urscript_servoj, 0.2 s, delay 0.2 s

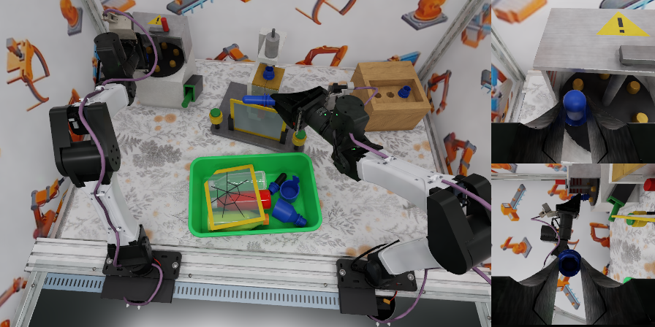R joints 29 85 46 36 -13 89, 368 -26 266, 75 66 -6, -4 -5 -100, 25. L joints 11 112 80 25 9 1, 593 388 207, 99 2 -15, 2 -100 1, 22. Camera -131 35 850, 47 1 -88, 5 -100 1
servoj([0.5082, 1.4842, 0.8014, 0.6244, -0.2276, 1.5597]) # right
rq_move(189) # right
servoj([0.1891, 1.9620, 1.3913, 0.4439, 0.1505, 0.0186]) # left
rq_move(197) # left

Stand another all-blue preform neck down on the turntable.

servoj([0.5330, 1.4577, 0.7875, 0.6800, -0.1968, 1.5896]) # right
rq_move(222) # right
rq_move(228) # left
